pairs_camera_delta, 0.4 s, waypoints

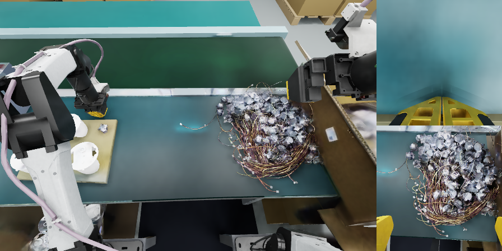R 256 -68 331, -5 6 100, 100 -4 5, 94. L -339 -45 655, 0 60 80, 100 0 1, 0. Camera 551, 1 -52 -85

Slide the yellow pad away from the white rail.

R: position x=+0 y=+0 z=+0 | L: position x=-2 y=-1 z=+2 rotation rx=+0.7 ry=-0.4 rz=+0.1
